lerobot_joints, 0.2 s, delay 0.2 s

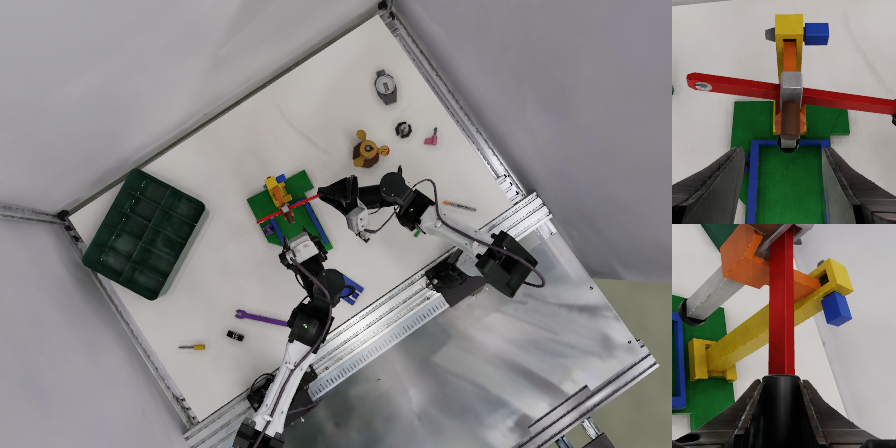R joints 18 81 40 32 -44 -49, 359 -84 217, 46 88 -12, 68 -27 68, 20. L joints -58 82 70 -13 -48 -20, 310 27 290, 95 -13 -28, -13 -99 2, 42. Camera 205 -15 1425, 6 -4 -100, -56 -83 0
{"right_j1.pos": 18.2, "right_j2.pos": 81.2, "right_j3.pos": 39.7, "right_j4.pos": 31.8, "right_j5.pos": -44.0, "right_j6.pos": -49.3, "right_grip.pos": 24, "left_j1.pos": -58.4, "left_j2.pos": 82.3, "left_j3.pos": 70.2, "left_j4.pos": -13.5, "left_j5.pos": -48.2, "left_j6.pos": -20.2, "left_grip.pos": 50}

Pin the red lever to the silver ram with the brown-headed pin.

{"right_j1.pos": 18.4, "right_j2.pos": 91.3, "right_j3.pos": 31.9, "right_j4.pos": 62.5, "right_j5.pos": -45.2, "right_j6.pos": -34.7, "right_grip.pos": 0, "left_j1.pos": -58.4, "left_j2.pos": 82.3, "left_j3.pos": 70.2, "left_j4.pos": -13.5, "left_j5.pos": -48.2, "left_j6.pos": -20.2, "left_grip.pos": 50}
